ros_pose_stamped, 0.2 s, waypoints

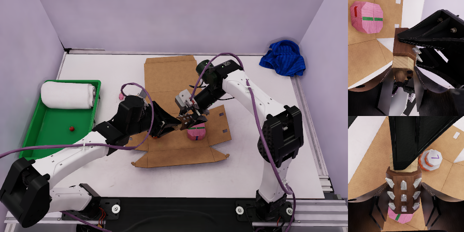R 269 -22 175, -36 72 -59, 84 53 13, 46. L 250 12 189, 53 -72 -45, 14 -45 88, 30. Camera -178 9 943, 52 1 -85, 1 -100 0
right_pose: {position: {x: 0.2689, y: -0.0222, z: 0.1754}, orientation: {x: -0.404, y: -0.797, z: -0.266, w: 0.363}}
right_gripper: {position: 0.0459}
left_pose: {position: {x: 0.2496, y: 0.0123, z: 0.1893}, orientation: {x: 0.827, y: 0.204, z: 0.204, w: 0.483}}
left_gripper: {position: 0.0295}

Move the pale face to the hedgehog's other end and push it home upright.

right_pose: {position: {x: 0.2689, y: -0.0223, z: 0.1755}, orientation: {x: -0.404, y: -0.796, z: -0.266, w: 0.363}}
right_gripper: {position: 0.0016}
left_gripper: {position: 0.0000}
